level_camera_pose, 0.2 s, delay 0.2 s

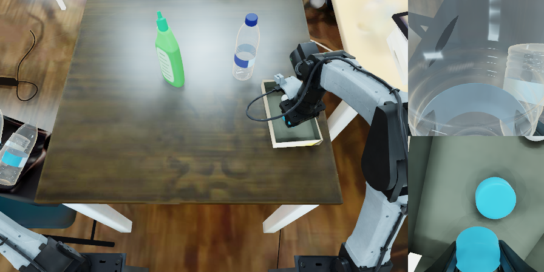R 245 715 389, -2 100 2, 90 1 43, 31. L -690 824 370, 1 89 45, 97 9 -21, 60. Camera 749, -1 90 43, 100 1 0
R561679347498600502590501543031 L328706342501589545597509479060

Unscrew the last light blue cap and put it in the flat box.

R562683346500600498591501542020 L328707341503590544598506479078
